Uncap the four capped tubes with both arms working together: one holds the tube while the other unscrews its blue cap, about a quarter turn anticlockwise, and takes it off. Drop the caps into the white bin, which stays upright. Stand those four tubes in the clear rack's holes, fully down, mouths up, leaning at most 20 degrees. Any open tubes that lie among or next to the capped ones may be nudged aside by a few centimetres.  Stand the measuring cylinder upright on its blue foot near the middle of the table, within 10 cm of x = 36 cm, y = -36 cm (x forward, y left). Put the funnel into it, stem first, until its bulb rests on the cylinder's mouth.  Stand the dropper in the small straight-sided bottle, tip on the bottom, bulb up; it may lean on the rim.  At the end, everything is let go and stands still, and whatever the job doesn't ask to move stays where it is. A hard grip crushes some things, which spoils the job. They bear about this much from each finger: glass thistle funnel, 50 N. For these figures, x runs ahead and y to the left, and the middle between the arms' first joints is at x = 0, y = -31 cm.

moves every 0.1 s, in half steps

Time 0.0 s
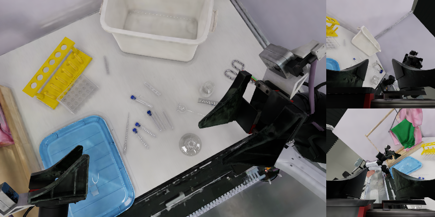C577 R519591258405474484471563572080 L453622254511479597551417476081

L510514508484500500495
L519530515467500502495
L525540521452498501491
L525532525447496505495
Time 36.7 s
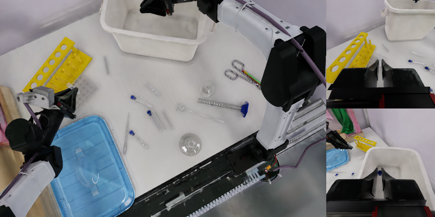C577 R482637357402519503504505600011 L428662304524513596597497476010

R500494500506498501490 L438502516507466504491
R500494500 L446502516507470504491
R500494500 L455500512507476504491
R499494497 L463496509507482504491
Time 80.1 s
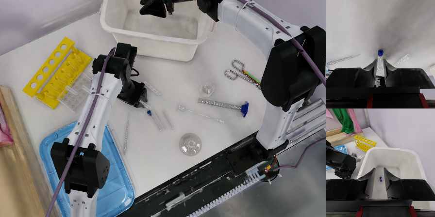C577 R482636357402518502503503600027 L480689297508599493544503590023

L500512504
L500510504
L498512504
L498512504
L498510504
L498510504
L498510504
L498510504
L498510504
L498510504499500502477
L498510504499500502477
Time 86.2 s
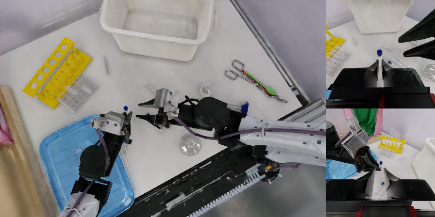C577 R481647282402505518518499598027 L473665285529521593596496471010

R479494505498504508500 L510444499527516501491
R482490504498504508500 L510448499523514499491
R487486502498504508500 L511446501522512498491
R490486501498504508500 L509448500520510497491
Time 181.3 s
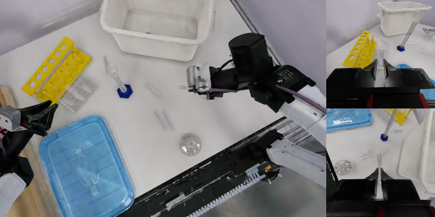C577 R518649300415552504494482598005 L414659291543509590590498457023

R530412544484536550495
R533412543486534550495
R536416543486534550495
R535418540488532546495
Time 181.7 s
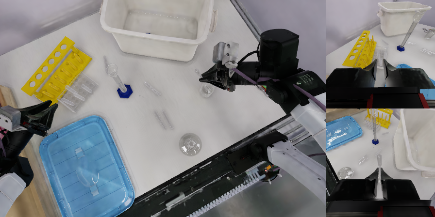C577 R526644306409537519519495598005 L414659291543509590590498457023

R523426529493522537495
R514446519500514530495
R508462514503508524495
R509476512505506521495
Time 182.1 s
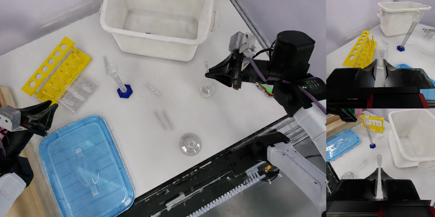C577 R529642309408529526528504596006 L414659291543509590590498457023

R507472513509506516495
R502466513513502514495
R499464511517500511495
R501468510516500509495
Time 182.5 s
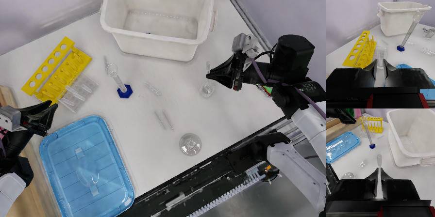C577 R530645309408527528531508595006 L414659291543509590590498457023

R501474510514500508495
R502476508514500508495
R501474510517500507495
R499468511517500507495
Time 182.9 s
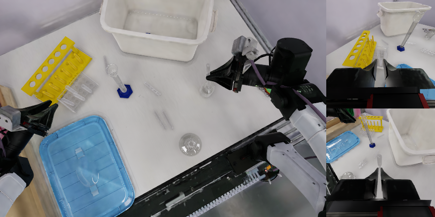C577 R531648308408526528531508595006 L414659291543509590590498457023

R499462511517500507495
R499460511517500507495
R499460511515500506495
R499460511515500506495
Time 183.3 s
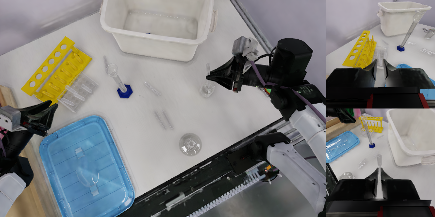C577 R531647309407525528531507595006 L414659291543509590590498457023

R499464511513500505495
R500470509509500505495
R499476506507500504495
R499482506
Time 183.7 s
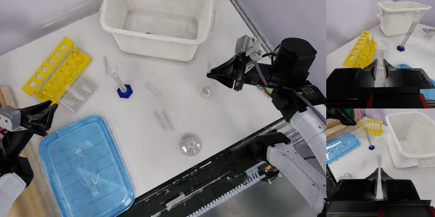C577 R531645309407522529531504595006 L414659291543509590590498457023

R500484504
R500488504
R501494503
hold
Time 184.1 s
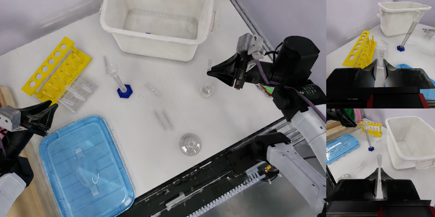C577 R531642310407521529530502595006 L414659291543509590590498457023

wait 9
R502512501
R504520502
R505526503
R506534501
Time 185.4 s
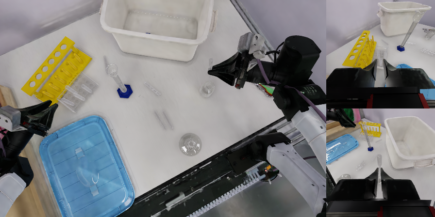C577 R531642311407521531532502595006 L414659291543509590590498457023

R504542500
R505548498
R506556497
R507560495
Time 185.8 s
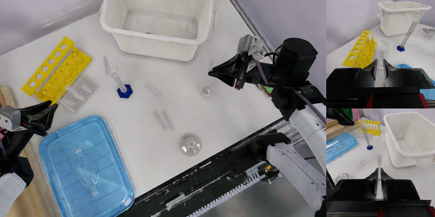C577 R533647311407521531532503595006 L414659291543509590590498457023

R506566494
R504564493
R503548495
R503542495
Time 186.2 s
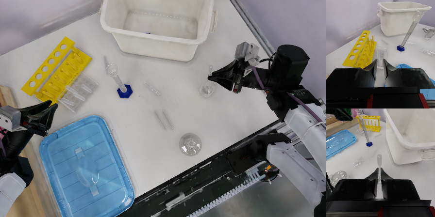C577 R533654311407522531532504595006 L414659291543509590590498457023

R503538495
R502542492
R503540490
R502536492
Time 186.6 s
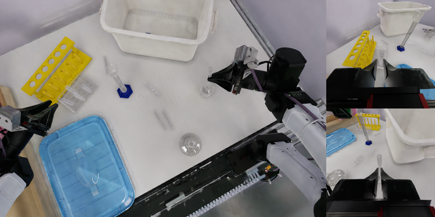C577 R534657311407521531532503595006 L414659291543509590590498457023

R502534492
R501534489
R501536489
R501534489
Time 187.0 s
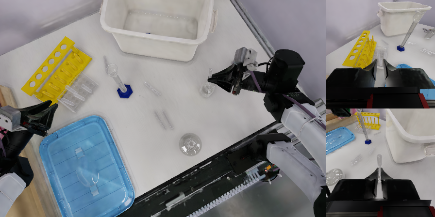C577 R534659311407521531532503595006 L414659291543509590590498457023

R501532489
R500526488
R500522488
R500520488
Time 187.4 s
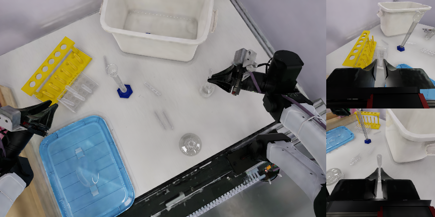C577 R535660311407521531532502595006 L414659291543509590590498457023

R500520488
R501522487
R500520488
R499512493
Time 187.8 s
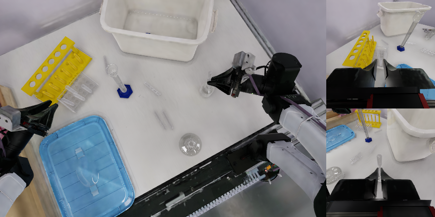C577 R535663310407521530531503595006 L414659291543509590590498457023

hold
hold
hold
hold
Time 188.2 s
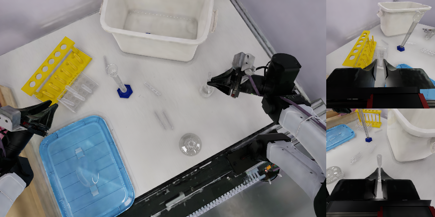C577 R535663310407521530531502595006 L414659291543509590590498457023

hold
R500500500498500499540
R500500500498500499540
R500500500498500499534
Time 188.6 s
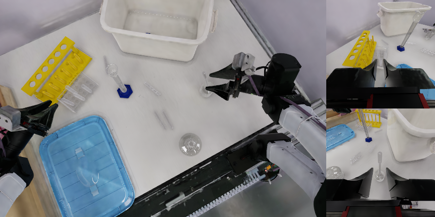C577 R535663310407521530531502595043 L414659291543509590590498457023

hold
hold
hold
hold
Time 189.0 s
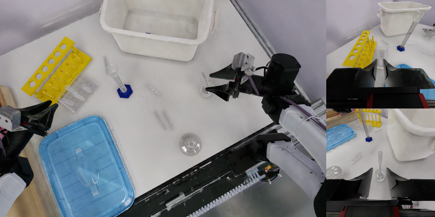C577 R535664309407522529531503595044 L414659291543509590590498457023

R513486498
R525472496
R542450491
R548430488
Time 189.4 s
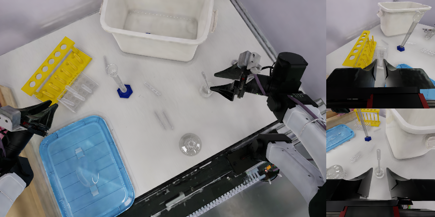C577 R538662309408523531533504594044 L414659291543509590590498457023

R549422477502494501500
R549424465496492503500
R530450462494490503500
R509478459490490506500
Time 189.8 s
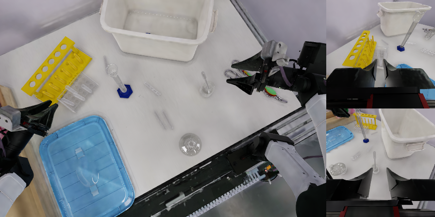C577 R548649311409523534535498594044 L414659291543509590590498457023

R491498458490490506500
R490498472494494506500
R493492484499496506500
R494490490501496507500
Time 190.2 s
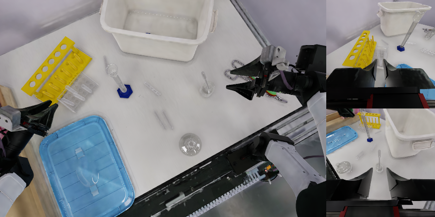C577 R547650307408524530531503595044 L414659291543509590590498457023

R495490493
R497492496
R499494502
R501496503
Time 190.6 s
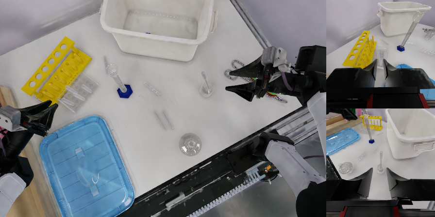C577 R546649306406521528530504595044 L414659291543509590590498457023

R503498504
R503498504
R503498504
hold
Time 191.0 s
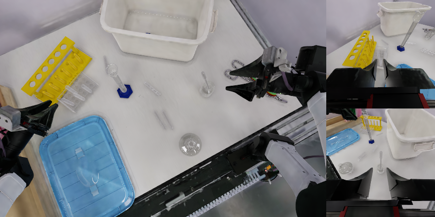C577 R547649306406521529530504595044 L414659291543509590590498457023

hold
hold
hold
hold
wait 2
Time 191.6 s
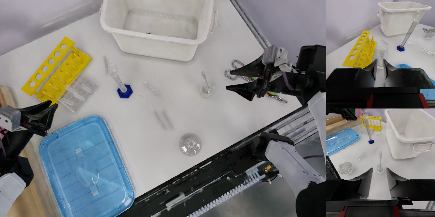C577 R547649306407521529530503595044 L414659291543509590590498457023

hold
hold
hold
hold
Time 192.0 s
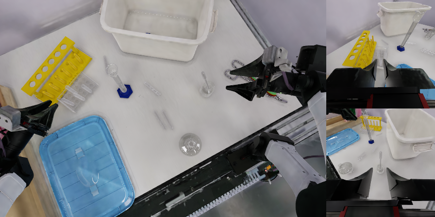C577 R547649306407521529530503595044 L414659291543509590590498457023

hold
hold
hold
hold
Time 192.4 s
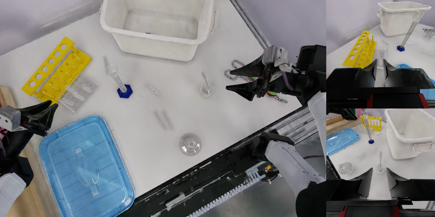C577 R547649306407521529530503595044 L414659291543509590590498457023

hold
hold
hold
hold
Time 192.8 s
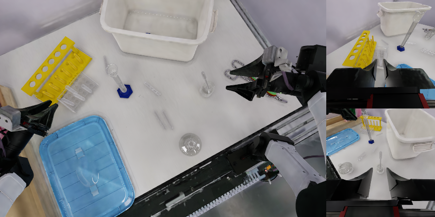C577 R547649306407521529530503595044 L414659291543509590590498457023

done
